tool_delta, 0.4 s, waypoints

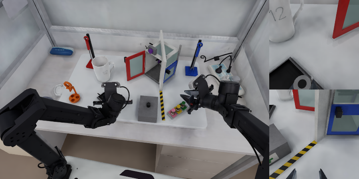R 204 599 447, -63 43 65, 72 0 69, 28. L -110 660 494, 0 43 90, 100 0 0, 16. Camera 710, -2 78 62, 100 2 0

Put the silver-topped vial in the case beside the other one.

R500501501500499499499 L488501506500500500484
